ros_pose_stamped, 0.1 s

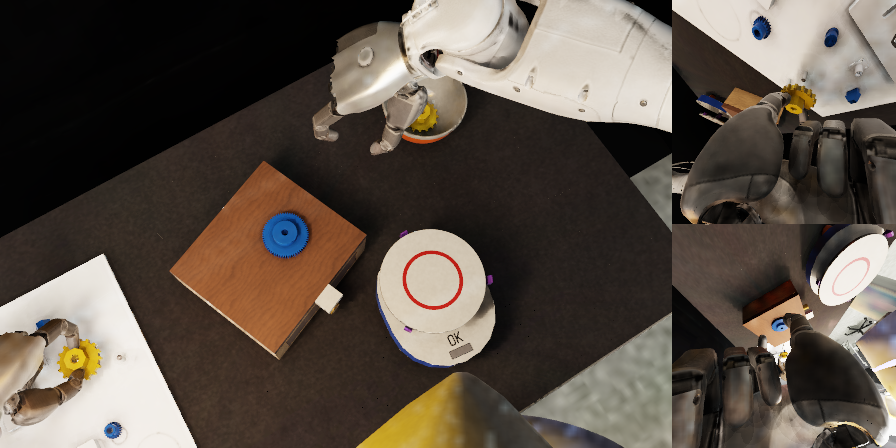R 510 -166 196, -11 13 -98, -77 -64 0, 43, tips -47 -67 197, -43 -120 200, -22 -78 99, -2 -81 93, 16 -87 81. L 468 275 79, -7 -32 -95, 98 -17 -2, 24, tips -43 79 189, -42 117 196, -20 79 100, 0 81 94, 18 85 83. Camera 222 31 955, 26 -15 -95, -50 -86 0
right_pose: {position: {x: 0.5099, y: -0.1660, z: 0.1962}, orientation: {x: -0.903, y: 0.421, z: 0.080, w: 0.035}}
right_gripper: {position: 0.0427}
right_thumb: {thumb_x: -0.0469, thumb_y: -0.0674, thumb_z: 0.1970}
right_index: {index_x: -0.0435, index_y: -0.1205, index_z: 0.2002}
right_middle: {middle_x: -0.0218, middle_y: -0.0779, middle_z: 0.0992}
right_ring: {ring_x: -0.0016, ring_y: -0.0808, ring_z: 0.0930}
right_little: {little_x: 0.0164, little_y: -0.0872, little_z: 0.0811}
left_pose: {position: {x: 0.4677, y: 0.2750, z: 0.0786}, orientation: {x: 0.755, y: 0.635, z: -0.131, w: 0.099}}
left_gripper: {position: 0.0240}
left_thumb: {thumb_x: -0.0427, thumb_y: 0.0792, thumb_z: 0.1895}
left_index: {index_x: -0.0418, index_y: 0.1174, index_z: 0.1960}
left_middle: {middle_x: -0.0196, middle_y: 0.0786, middle_z: 0.1001}
left_ring: {ring_x: -0.0001, ring_y: 0.0808, ring_z: 0.0938}
left_little: {little_x: 0.0182, little_y: 0.0851, little_z: 0.0828}

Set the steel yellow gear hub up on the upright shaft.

right_pose: {position: {x: 0.5041, y: -0.1350, z: 0.1797}, orientation: {x: -0.903, y: 0.421, z: 0.080, w: 0.035}}
right_gripper: {position: 0.0451}
right_thumb: {thumb_x: -0.0469, thumb_y: -0.0676, thumb_z: 0.1969}
right_index: {index_x: -0.0433, index_y: -0.1201, index_z: 0.2001}
right_middle: {middle_x: -0.0217, middle_y: -0.0778, middle_z: 0.0993}
right_little: {little_x: 0.0163, little_y: -0.0873, little_z: 0.0810}
left_pose: {position: {x: 0.4677, y: 0.2750, z: 0.0786}, orientation: {x: 0.754, y: 0.636, z: -0.131, w: 0.098}}
left_gripper: {position: 0.0000}
left_thumb: {thumb_x: -0.0427, thumb_y: 0.0791, thumb_z: 0.1895}
left_index: {index_x: -0.0417, index_y: 0.1173, index_z: 0.1959}
